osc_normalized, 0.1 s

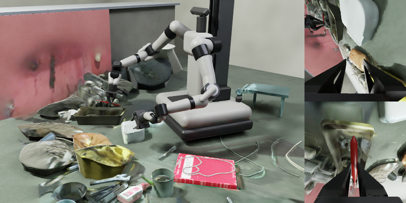R 502 -247 148, 15 -8 -99, 39 92 -2, 15. L 459 146 150, 39 -71 -59, -11 60 -79, 44. Camera 911 1700 876, -32 -88 -34, -94 34 0

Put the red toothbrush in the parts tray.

[0.008, -0.015, -0.005, 0.000, 0.000, 0.000, 1.00, 0.000, 0.000, 0.000, 0.000, 0.000, 0.000, -0.01]
